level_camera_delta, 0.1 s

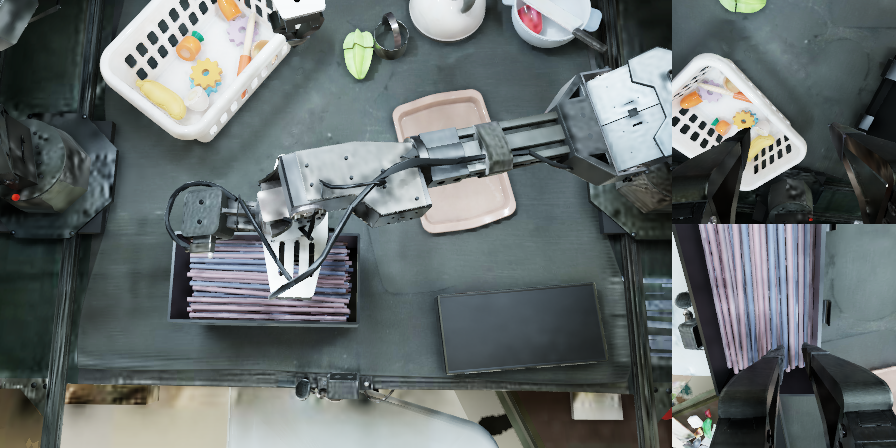R -63 645 107, -12 99 -6, 2 7 100, 12. L -70 558 366, 0 100 1, 26 1 -97, 62. Camera 838, -3 98 21, 100 3 0

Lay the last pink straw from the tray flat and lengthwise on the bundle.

R543465512500499502541 L500500500500500500499
